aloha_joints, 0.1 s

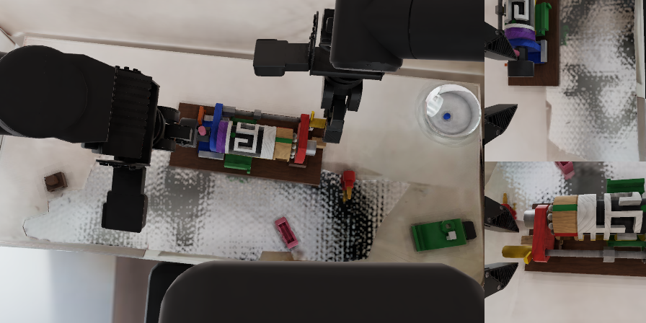R joints -99 -17 123 -93 -67 59 35, 381 -91 68, -21 -7 -97, 98 -4 -21, 40. L joints 62 128 38 -137 -30 -2 -56, 314 171 140, 18 -1 -98, 3 100 0, 58. Camera 135 36 855, 21 2 -98, 9 -100 0
[1.087, 2.233, 0.670, -2.383, -0.527, -0.039, -0.984, 0.53, -1.727, -0.288, 2.150, -1.630, -1.168, 1.025, 0.602, 0.37]

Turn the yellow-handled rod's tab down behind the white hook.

[1.087, 2.233, 0.670, -2.383, -0.527, -0.039, -0.984, 0.54, -1.728, -0.281, 2.147, -1.629, -1.171, 1.031, 0.602, 0.39]
